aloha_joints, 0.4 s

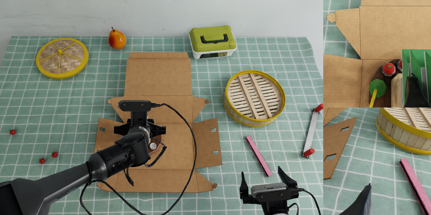R joints -1 1 1 -1 25 -13, 171 -301 112, 92 -1 -39, 8 -97 21, 100. L joints -54 93 -67 44 50 -77, 322 54 154, 64 0 -77, -2 -100 -1, 24. Camera 0 -3 851, 47 0 -88, 0 -100 0
[-0.951, 1.625, -1.171, 0.774, 0.877, -1.348, 0.24, -0.012, 0.013, 0.026, -0.013, 0.428, -0.221, 1.00]

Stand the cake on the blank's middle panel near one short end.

[-0.945, 1.626, -1.171, 0.764, 0.875, -1.339, 0.56, -0.012, 0.013, 0.026, -0.013, 0.428, -0.221, 1.00]
